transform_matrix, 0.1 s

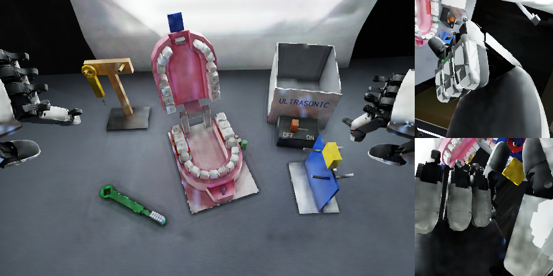R 423 -211 115, -11 51 -86, -58 -73 -36, 19, tips 39 94 68, 40 51 74, 25 72 4, 39 72 -9, 54 69 -26. L 405 274 206, 0 -39 -92, 34 -87 36, 54, tips 28 -109 72, 31 -32 74, 17 -69 6, 32 -69 -7, 46 -70 -20. Camera 180 42 485, 59 3 -81, -1 -100 -5
right matrix: 0.804 -0.585 -0.110 0.423 -0.461 -0.729 0.506 -0.211 -0.376 -0.356 -0.856 0.115; gripper: 0.019; thumb: 0.039 0.094 0.068; index: 0.040 0.051 0.074; middle: 0.025 0.072 0.004; ring: 0.039 0.072 -0.009; little: 0.054 0.069 -0.026
left matrix: 0.941 0.339 -0.003 0.405 0.311 -0.868 -0.386 0.274 -0.134 0.363 -0.922 0.206; gripper: 0.054; thumb: 0.028 -0.109 0.072; index: 0.031 -0.032 0.074; middle: 0.017 -0.069 0.006; ring: 0.032 -0.069 -0.007; little: 0.046 -0.070 -0.020

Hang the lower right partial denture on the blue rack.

right matrix: 0.721 -0.683 -0.111 0.455 -0.580 -0.684 0.441 -0.194 -0.378 -0.254 -0.891 0.125; gripper: 0.025
left matrix: 0.941 0.338 -0.002 0.405 0.311 -0.868 -0.387 0.274 -0.133 0.364 -0.922 0.207; gripper: 0.059; index: 0.031 -0.033 0.073
